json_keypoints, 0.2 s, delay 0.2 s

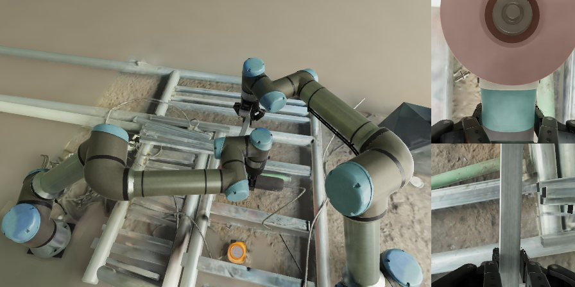R 541 -124 222, 8 -2 -100, 24 97 0, 26. L 302 -160 107, 0 0 -100, 100 -6 0, 59. Camera -221 -70 1110, 57 7 -82, 12 -99 0
{"right": {"points": [531.0, -121.8, 341.5, 535.1, -146.8, 222.0, 546.2, -102.1, 221.9]}, "left": {"points": [302.3, -159.5, 227.0, 341.6, -161.8, 107.0, 262.6, -157.4, 107.1]}}

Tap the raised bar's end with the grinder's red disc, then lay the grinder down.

{"right": {"points": [531.2, -121.8, 341.7, 538.3, -134.3, 222.2, 543.2, -114.7, 222.1]}, "left": {"points": [287.7, -160.2, 205.3, 306.7, -161.9, 85.3, 268.5, -159.7, 85.3]}}
